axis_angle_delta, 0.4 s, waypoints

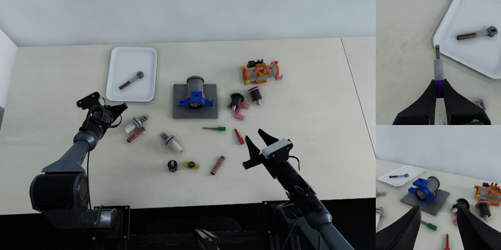R 234 -184 209, 88 41 -23, 42 -91 -2, 43. L 379 314 98, 61 11 -79, 41 -90 18, 12. Camera -5 42 993, 34 -2 -94, -3 -100 1

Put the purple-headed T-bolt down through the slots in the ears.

right position: 0.0 0.0 0.0; gripper: 4.2
left position: 0.5 -6.2 0.3; rotation: -0.61 0.35 0.71 37.1; gripper: 0.0
